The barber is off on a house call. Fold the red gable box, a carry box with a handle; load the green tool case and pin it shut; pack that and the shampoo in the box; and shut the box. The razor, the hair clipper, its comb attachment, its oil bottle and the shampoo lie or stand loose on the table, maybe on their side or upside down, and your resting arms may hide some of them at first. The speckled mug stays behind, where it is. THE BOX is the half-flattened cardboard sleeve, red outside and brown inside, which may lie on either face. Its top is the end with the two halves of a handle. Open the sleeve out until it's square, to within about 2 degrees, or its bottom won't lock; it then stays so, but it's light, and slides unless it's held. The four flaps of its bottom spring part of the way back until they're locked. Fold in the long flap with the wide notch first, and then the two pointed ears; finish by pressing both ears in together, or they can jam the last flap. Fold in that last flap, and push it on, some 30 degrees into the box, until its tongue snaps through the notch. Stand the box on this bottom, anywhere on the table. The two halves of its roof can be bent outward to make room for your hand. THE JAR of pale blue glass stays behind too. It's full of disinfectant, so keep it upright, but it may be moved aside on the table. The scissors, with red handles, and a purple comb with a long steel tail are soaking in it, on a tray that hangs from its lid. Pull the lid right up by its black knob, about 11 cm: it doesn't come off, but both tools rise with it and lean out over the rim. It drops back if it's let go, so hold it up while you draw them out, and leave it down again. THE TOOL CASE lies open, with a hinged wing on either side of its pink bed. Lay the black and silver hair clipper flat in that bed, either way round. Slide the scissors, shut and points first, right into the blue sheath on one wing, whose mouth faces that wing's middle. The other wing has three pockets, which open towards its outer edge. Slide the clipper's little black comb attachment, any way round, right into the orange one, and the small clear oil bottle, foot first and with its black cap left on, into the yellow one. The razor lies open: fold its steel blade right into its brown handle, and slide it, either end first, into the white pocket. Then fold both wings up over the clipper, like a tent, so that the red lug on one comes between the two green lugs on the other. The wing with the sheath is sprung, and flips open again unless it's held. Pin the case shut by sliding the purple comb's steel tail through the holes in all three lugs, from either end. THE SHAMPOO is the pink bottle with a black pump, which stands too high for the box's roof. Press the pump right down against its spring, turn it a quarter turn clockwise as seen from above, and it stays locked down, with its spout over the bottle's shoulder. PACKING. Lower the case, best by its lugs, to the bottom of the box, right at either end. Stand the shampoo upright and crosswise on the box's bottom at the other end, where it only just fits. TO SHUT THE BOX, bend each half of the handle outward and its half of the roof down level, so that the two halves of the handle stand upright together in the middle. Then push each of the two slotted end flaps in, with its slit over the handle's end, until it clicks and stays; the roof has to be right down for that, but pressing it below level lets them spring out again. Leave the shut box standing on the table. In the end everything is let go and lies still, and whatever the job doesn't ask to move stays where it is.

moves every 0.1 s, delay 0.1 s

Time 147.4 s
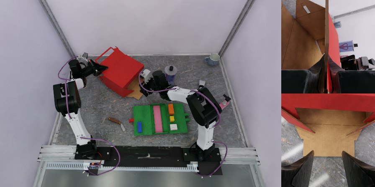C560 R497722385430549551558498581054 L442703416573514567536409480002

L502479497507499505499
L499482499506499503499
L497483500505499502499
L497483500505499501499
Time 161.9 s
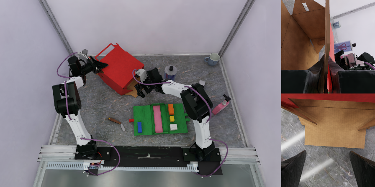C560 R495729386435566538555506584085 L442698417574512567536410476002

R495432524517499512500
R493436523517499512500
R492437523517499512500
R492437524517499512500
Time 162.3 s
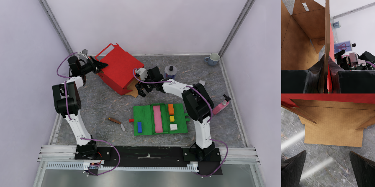C560 R496728386435566538554505584085 L442698417574512567536410476002

R492440523517499511500
R492448520515499510500 L497503503499500498499
R492465514511499507500 L494506505497500495499
R494485507506499504500 L492509506495500493499
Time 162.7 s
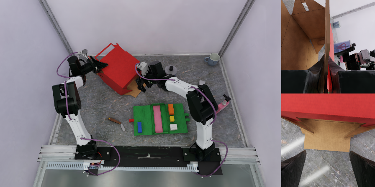C560 R495712391429554545553499584085 L442697418574512566535409477002

R497501503 L491512507494499491499
R499508500 L492511506494500490499
R500510499 L493510506494500490499
R501511498 L494508507495501490499
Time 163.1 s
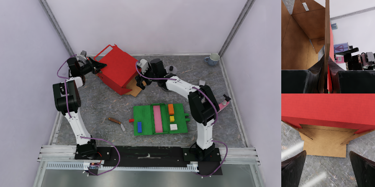C560 R494710393428551547553497585085 L438702420574510567527405484002

R501511498 L494506507495501490499
R501511498 L495505507495501490499
R501511498 L494505508495501490499
R502511498 L496503506497500492499
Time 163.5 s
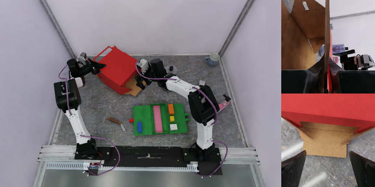C560 R494710393428551547553497585085 L437705422575508565518402491002

R502510498 L497500504499500495499
R502508498 L499498501
R501506498 L500497500
R501504499 L499500501501499498499
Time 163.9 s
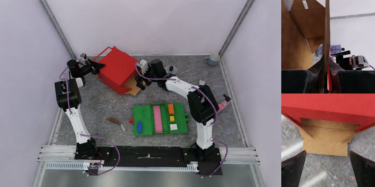C560 R494712392428552546553498585085 L436705423576506565514401494002

R501502499 L498503502500499496499
L497506503498499495499
L496510503496499494499
L496510503496499494499
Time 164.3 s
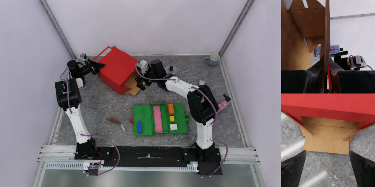C560 R494712392428552546553498585085 L435706423576504565510401495002

L497509502496500494499
L498508502497500494499
L498507502497500494499
L499505501498500496499
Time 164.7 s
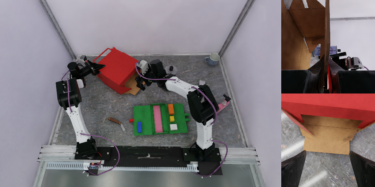C560 R494712392428552546553498585085 L434709424576503565505400499002

L499503501
hold
hold
L500502501
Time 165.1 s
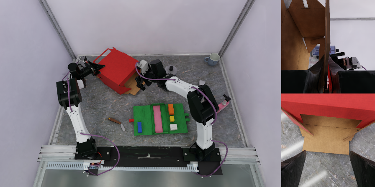C560 R494712392428553546553498585085 L434709424576502565503400500002

L500503501
L500503501
L500502501
L500502501
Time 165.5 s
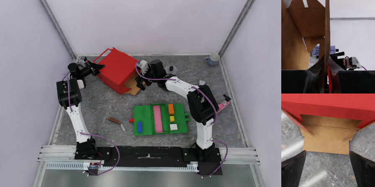C560 R494712392429553546553498585085 L434709424576502565502400500002

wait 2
R489502495
R479505490501501501500
R470508486
R461510482501502502500
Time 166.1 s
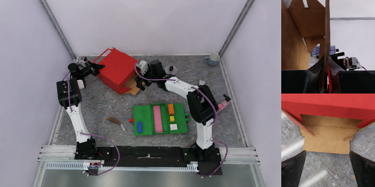C560 R492714390429554546554498584085 L434709424576502565502400500002

R459510484501503502500
R462510488502504502500
R465511492502505503500
R466509496502505504500
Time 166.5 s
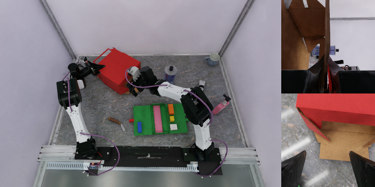C560 R480718383430554546554498584085 L434709424576502565502400500002

R474504501503504504500
R478503507503504504500
R480499512504503505500
R479498517505503506500
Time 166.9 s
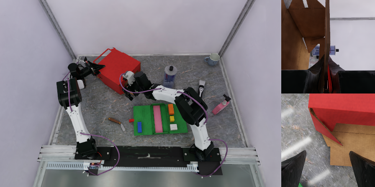C560 R476724381431556547556499583085 L434709424576502565502400500002

R478497517505502507500
R479495515505501507500
R482491512505500506500
R482488512505500506500
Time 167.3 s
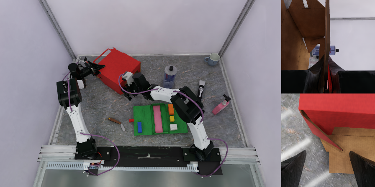C560 R473728383432555548557499582085 L434709424576502565502400500002

R482487512505500507500
R481490513505500507500
R482493512505500506500
R483494512504500505500
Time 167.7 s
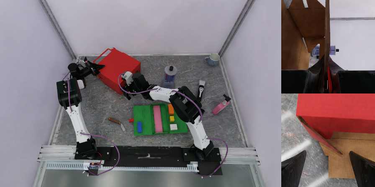C560 R472728385431553549557499582085 L434709424576502565502400500002

R484491510504500505500
R485487509505500506500
R487485507505500506500
R487485507504500505500
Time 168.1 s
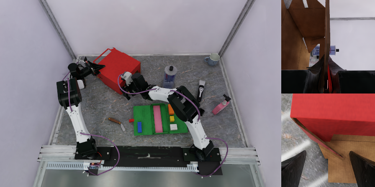C560 R471729386431553549557498582085 L434709424576502565503400500002

R488487506504500505500
R488488505503500504500
R489489505503500504500
R492492504502500503500
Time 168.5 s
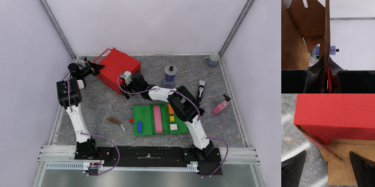C560 R469727387429550550557498582085 L434709424576502565503400500002

R496496503
hold
R501502501
R502502500
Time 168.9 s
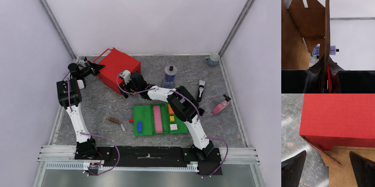C560 R467726388428548550557498582085 L434709424576502565503400500002

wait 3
R500503502
R498506505
R496509507
R495510509
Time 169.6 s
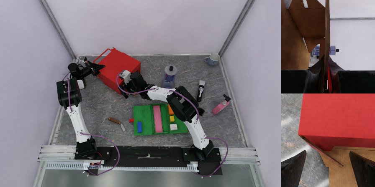C560 R467727388428548550557498582085 L434709424576502565502400500002

R495510508
R495508508
R494507507
R494506507
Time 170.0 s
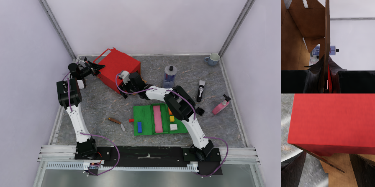C560 R465731390429549550557498582085 L434709424576502565502400500002

R495505506
R496505506
R496504506
R496504506
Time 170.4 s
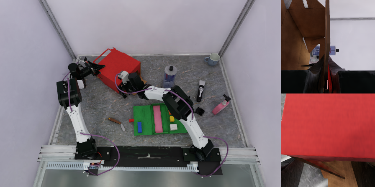C560 R464733391429549550557498582085 L434709424576502565502400500002

R497503505
R499501504
R499499503
R499498502
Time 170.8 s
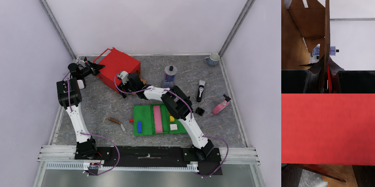C560 R463734392429549551557498582085 L434709424576502565503400500002

R499498502
R499498502
R499498502
R498498501
R498498500
R499498500
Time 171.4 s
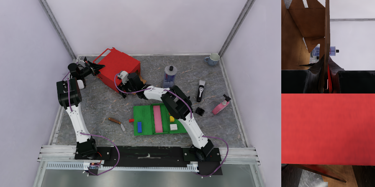C560 R463734393429549551557498582085 L434709424575502566503400500002

hold
hold
R499498499
R499499499
R499499499
R499498499
R499498499
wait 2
L499500498
L498500496
L497500495
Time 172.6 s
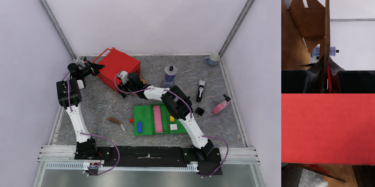C560 R463734392429549550557498582085 L433709424575502566503400500002

L498500494
L499500494
L499500494
L500500494
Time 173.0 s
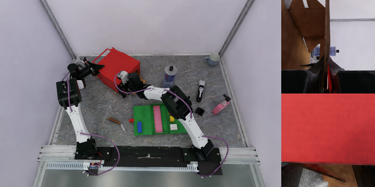C560 R463734392428548550557499582085 L433709424575502566503400499002

L500500495
L500500495
L500500495
L500500495
L500500495
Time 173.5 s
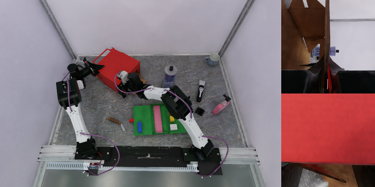C560 R463734392428548550557498582085 L433709424575501566502400500002

L501500496
L502499498
L502500498
L502500498
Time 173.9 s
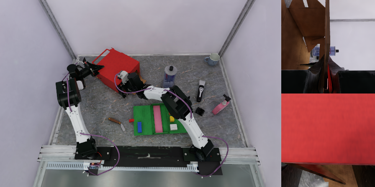C560 R463734392428548550557498582085 L432709423575502567502400500002

L502500499
L502500499
L501500499
L501500499
R500499498
R500496496
R499494494
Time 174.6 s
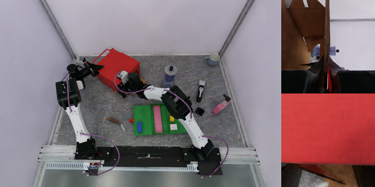C560 R463734392428548550557498582085 L432709423575502566503400499002

R500492493
R500488491
R501483490
R503477490
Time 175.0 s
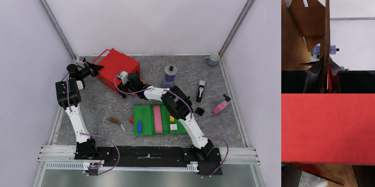C560 R463734391429549550557498582085 L433709422576502565503400499002

R505473490 L499500502
R507472489 L498500503
R508473488 L498500503
R513476486498500497500 L498500503
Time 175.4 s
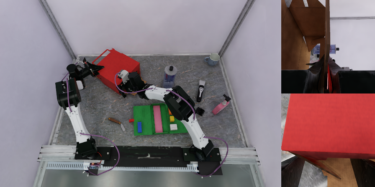C560 R464727390428547551557498582085 L433709422576502565503400500002

R518479483496500495500 L498500503
R523483482495501493500 L499500503
R526487481494501492500 L499500503
R527498486494504492500 L499499502
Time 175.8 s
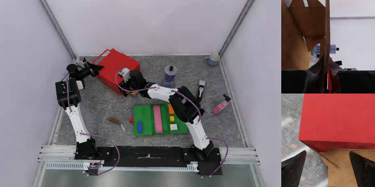C560 R468719386429549551557498582085 L433709422576502565503400500002

R526509490493507492500 L499499502
R523519495494509493500 L498500502
R521523497494510493500 L499500502
R518521498495511495500 L499500502
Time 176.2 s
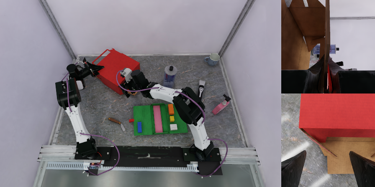C560 R473721385434554553561497579085 L433709422576502565503400500002

R513514499496509497500 L499500502
R511512499496508498500
R510510501497507498500
R509511501497507499500
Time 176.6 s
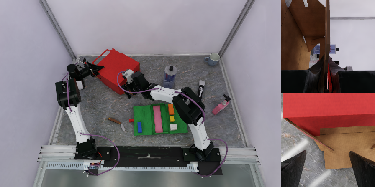C560 R476724385439556556566497575085 L433709422576502565503400500002

R509512501497507499500
R509514500497508499500
R508512500497506499500
R506510500498505499500
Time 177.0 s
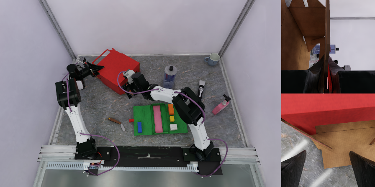C560 R478725386443557559570497571085 L433709422576502565502400500002

R505509500498503499500
R503508499498503499500
R503509498498502499500
R503509498498502499500
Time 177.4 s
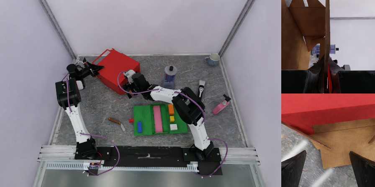C560 R478725386443557560571497570085 L433709422576502565502400500002

R504509498498502499500
R503507499
R501505499
R500503500
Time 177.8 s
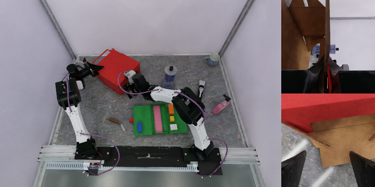C560 R479726386445558560573498569085 L433709422576502565502400500002

R500503499
R500503500
R500503500
R500503500
R500503499
R500503500
R500502500
hold
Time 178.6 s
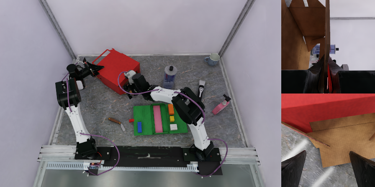C560 R479727386445558560573498569085 L433709422576502565502400500002

hold
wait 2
R504499504500502499500
R507499509501504498500
R511500513502506497500
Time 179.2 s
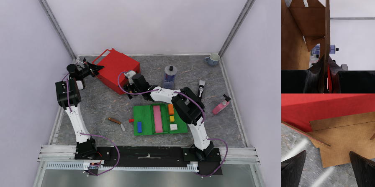C560 R479727386446558560573497568085 L432709422576502565502400500002

R512500515502508497500
R514499518502509497500
R513497520502510498500
R510496519502509499500
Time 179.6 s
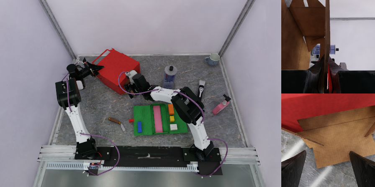C560 R483729389452559565577494563085 L432709422576502565502400500002

R507495518502508499500
R504496516501507499500
R501497515501507500500
R501497515501507500500
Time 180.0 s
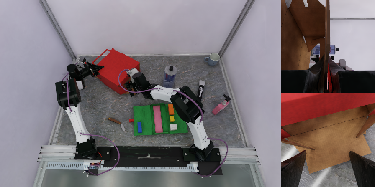C560 R484729393456559568581492558085 L432709422576502565502400500002

R501498514500507500500
R502497514500506501500
R502496514500505501500 L501500498
R503496514501505502500 L502500497
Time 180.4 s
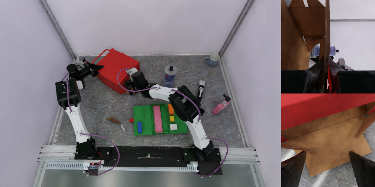C560 R484731395459560569583492556085 L432709423575502567502400500002

R503495515501504502500 L502500497
R503495515501504502500 L502500497
R502494516501504502500 L502500497
R501492513501504502500 L501500498
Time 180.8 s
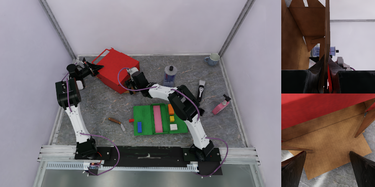C560 R484732397460560569584493554085 L432709423574502567502400500002

R501491511501503502500 L501500498
R501491509502503502500 L501500498
R501491509502502502500 L501500498
R501491509502502502500 L501500498
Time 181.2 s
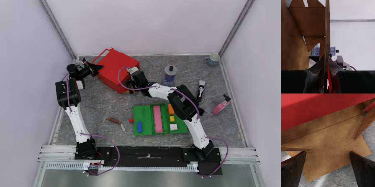C560 R484732398461560569584494553085 L432709423574502567502400500002

R501491509502502502500 L501500498
R500491508502502502500 L502500498
R500492506 L501500498
R499495503 L501500498
R498498500 L501500498
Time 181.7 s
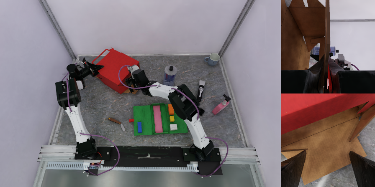C560 R485731400461559571585494552085 L432709423574502567502400500002

R498498500 L501500498
R498498500 L501500498
R498498500
hold
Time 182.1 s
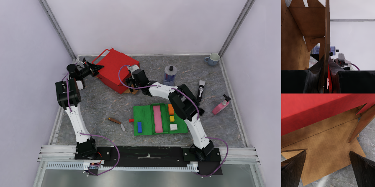C560 R485730400461559571586494551085 L432709423575502566502400500002

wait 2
R499501501500498500500
R499503502500497500500
R498504503500495501500
R497506502499493501500
